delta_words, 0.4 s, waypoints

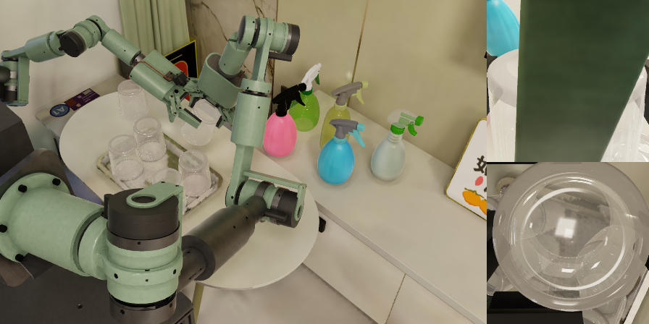R -84 848 972, -27 90 34, 80 41 -44, 66. L -80 847 969, 79 43 -43, -48 0 -88, 69. Camera 1044, 0 72 69, 100 0 0

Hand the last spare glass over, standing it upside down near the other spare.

R right 0 tipaway 0 open 9 L right 0 tipaway 0 close 8
